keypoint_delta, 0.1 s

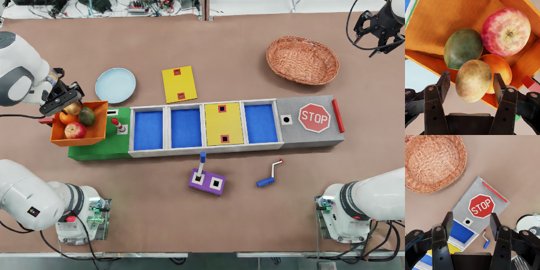R 510 645 529, 0 100 -1, 65 0 -76, 57. L -506 802 408, -1 100 -1, -77 -1 -63, 59. Camera 1036, -2 94 34, 100 2 0

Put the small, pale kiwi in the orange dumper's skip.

R500500500497500503503500496 L499495496498501500506499504
